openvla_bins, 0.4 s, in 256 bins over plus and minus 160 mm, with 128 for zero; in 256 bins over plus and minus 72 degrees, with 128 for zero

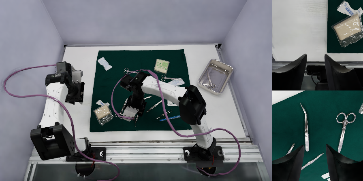R -5 106 956, -19 75 64, -94 -32 10, 44. L -303 56 900, -1 24 97, 100 -1 2, 38. Camera 963, 0 -49 -87

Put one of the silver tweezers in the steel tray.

128 129 128 128 128 128 134 128 128 128 128 128 128 113
